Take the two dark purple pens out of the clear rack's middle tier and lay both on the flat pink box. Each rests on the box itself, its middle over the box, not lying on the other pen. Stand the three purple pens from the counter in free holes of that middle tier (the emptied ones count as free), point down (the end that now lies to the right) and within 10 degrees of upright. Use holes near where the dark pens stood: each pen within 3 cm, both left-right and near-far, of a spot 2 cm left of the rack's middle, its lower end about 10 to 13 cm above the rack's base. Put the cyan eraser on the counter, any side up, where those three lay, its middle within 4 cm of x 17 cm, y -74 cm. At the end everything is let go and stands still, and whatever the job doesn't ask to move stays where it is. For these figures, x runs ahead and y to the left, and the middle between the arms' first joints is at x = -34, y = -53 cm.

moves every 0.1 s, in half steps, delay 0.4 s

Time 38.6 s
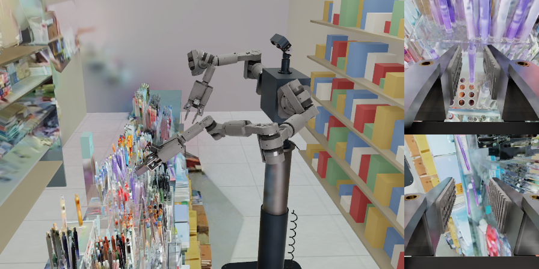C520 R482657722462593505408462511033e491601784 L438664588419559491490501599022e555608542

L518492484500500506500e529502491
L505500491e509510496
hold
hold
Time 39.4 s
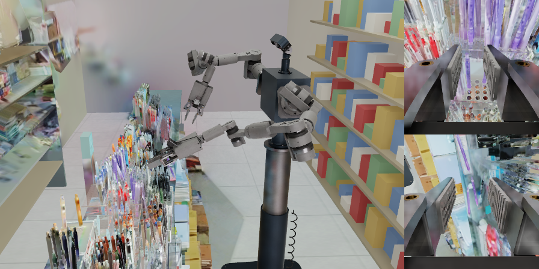C520 R482657722462593505408462511033e491601784 L449653581411544492490499600022e572604535

L490552497498498507500e493548505
L494570500498500507500e500562506
L502582499500500504500e505566507
L508574503501500504500e509556507
L510552503e509536505
L504524500e505516502
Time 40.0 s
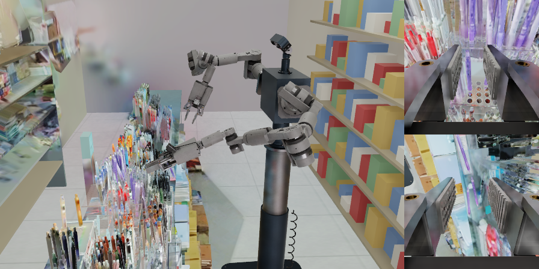C520 R482657722462593505408462511033e491601784 L447659581409540490489500599022e571610536

L502506499
hold
hold
hold
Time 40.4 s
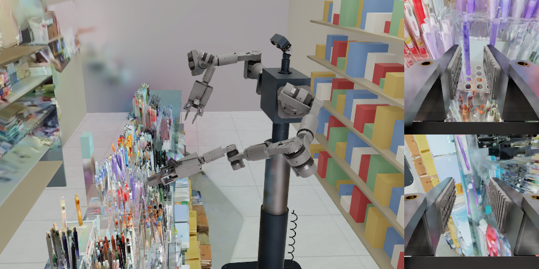C520 R482657722462593505408462511033e491601784 L448672581408538491490499599022e572620537

hold
L489502500
L480504497498500501500
L477502496
L479502495
L479502495
L481502495
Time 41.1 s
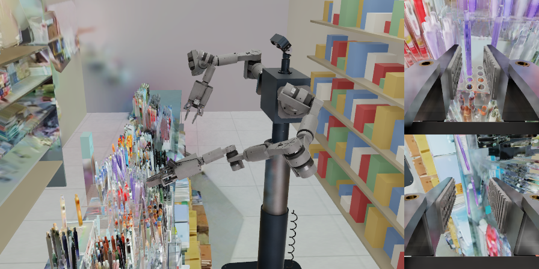C520 R482657722462593505408462511033e491601784 L447672581408538490489500599022e572621537

L481500497
L482500498
L482500498
L482500498
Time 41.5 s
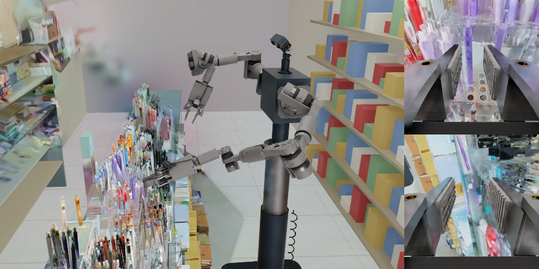C520 R482657722462593505408462511033e491601784 L442672580408537490489500599022e569622538

L482498498
L482500498
L482500498
L482500498
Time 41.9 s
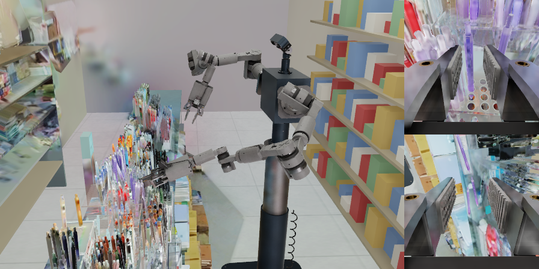C520 R482657722462593505408462511033e491601784 L438673579408537490489500599022e567623539

L489498500
hold
L500500500500502500484
L500502500500502500484
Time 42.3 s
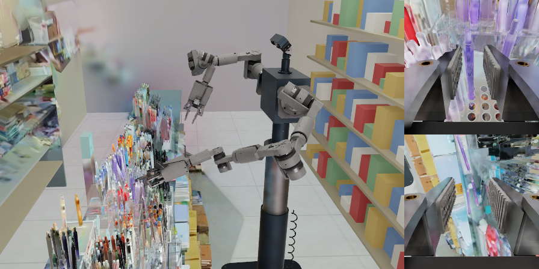C520 R482657722462593505408462511033e491601784 L435673578408537490489500599022e565623540

L501500502500500500491
hold
hold
hold
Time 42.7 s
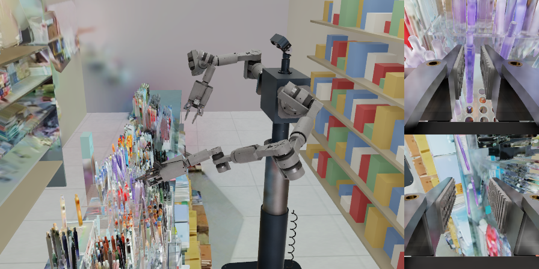C520 R482657722462593505408462511033e491601784 L434673579408537491490500599012e565623540

L500478500
L499454498
L499436498
L499426498
L517426506500500496500
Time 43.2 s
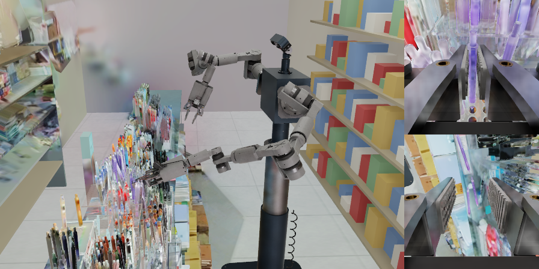C520 R482657722462593505408462511033e491601784 L434672578408537491490500599007e565622540

L536430514502500488500
L558428527503500481500
L573426533506500476500
L565426550515496477500
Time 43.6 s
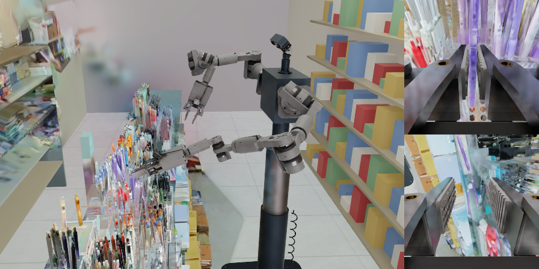C520 R482657722462593505408462511033e491601784 L435660579408539491490500599008e565614538

L553428559523492482500e475484508
L535438568530492488500e464506512
L525450570533488491500
L522458567533488491500
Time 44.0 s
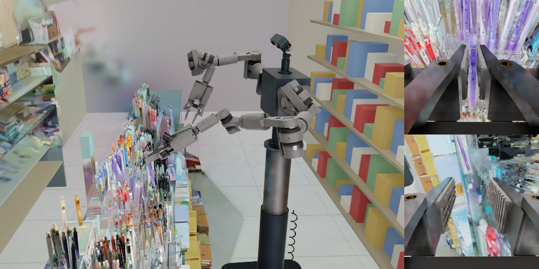C520 R482657722462593505408462511033e491601784 L448648584416554491488497599008e566601537

L520456567531488492500
L521456565531488492500
L521454569533488491500
L520458563533488491500e449508529
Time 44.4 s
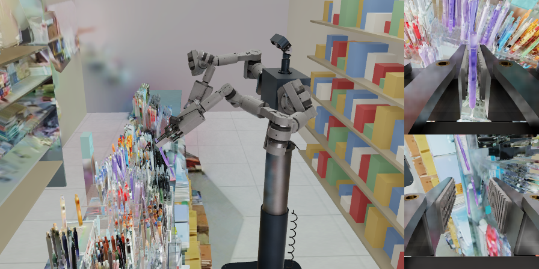C520 R482657722462593505408462511033e491601784 L456637597423564497478478595008e559599539

L519458564531490492500e452508530
L515470550524492495500
L510474537516494498500
L505488517507496497500
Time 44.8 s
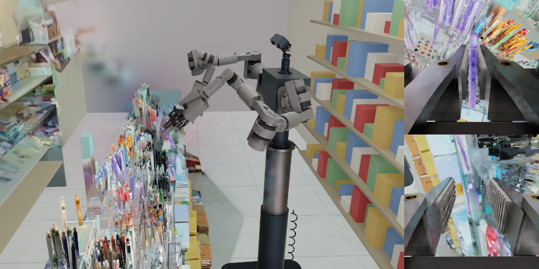C520 R482657722462593505408462511033e491601784 L461629610428569506467458584008e550599544

L500496506
hold
hold
hold
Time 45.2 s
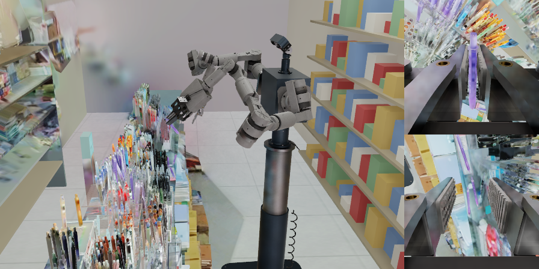C520 R482657722462593505408462511033e491602784 L464623619430570512460447575008e543600548

R494508502499500498500e498508505
R483532511501498491500e493526520
R467566526502498484500e488552539
R452596542502500478500e486574557
R444620561502500473500e488590573
R442640583504500473500e497598585
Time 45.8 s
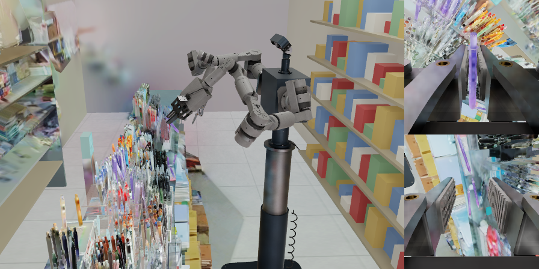C520 R482658722464593504407464510033e491604785 L464623619430570512460446574008e542599549

R447654600504500473500e506600592
R457656614503500475500e515596593
R470646619505500479500e522586588
R482628612506500483500e525570574
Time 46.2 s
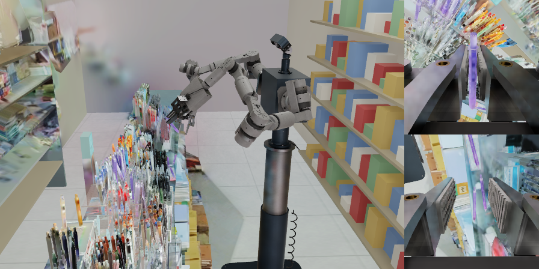C520 R472679732480598505402479507033e489618797 L464623619430570512460446574008e542599549

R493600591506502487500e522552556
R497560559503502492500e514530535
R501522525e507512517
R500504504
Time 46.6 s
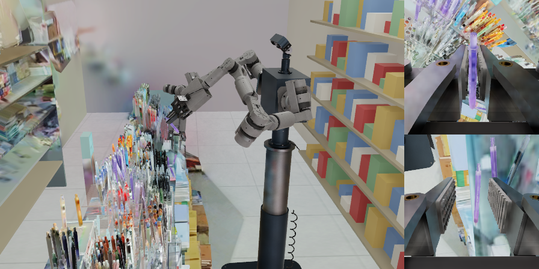C520 R463710754496600507400496505033e491636814 L464623619430570512460446574007e542599549

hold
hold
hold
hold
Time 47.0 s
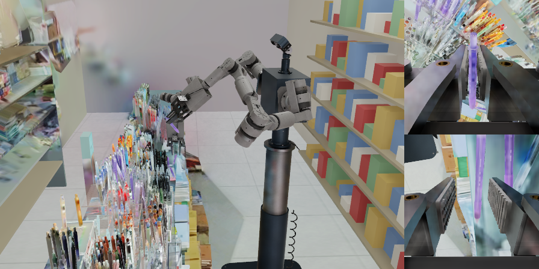C520 R462721765501600510400500506033e494643821 L464623619430570512460446574007e542599549

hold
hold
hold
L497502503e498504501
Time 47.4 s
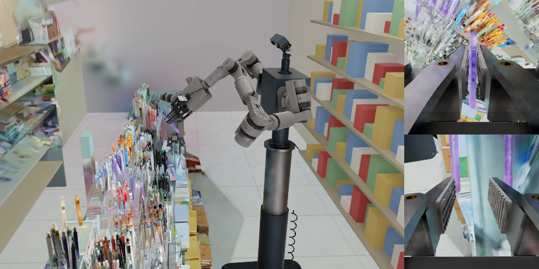C520 R462720765501600510400500506033e494643821 L464623619430570512460446574007e542599549

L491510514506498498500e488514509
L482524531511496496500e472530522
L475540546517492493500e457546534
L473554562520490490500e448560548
